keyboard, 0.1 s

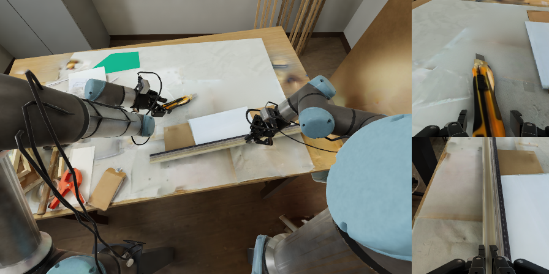R 154 704 347, -56 82 -13, -22 0 97, 9. L -188 734 534, 65 71 28, 39 0 -92, 60. Camera 755, -2 89 46, 100 2 0

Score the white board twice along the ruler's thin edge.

R> d2 w4 x9
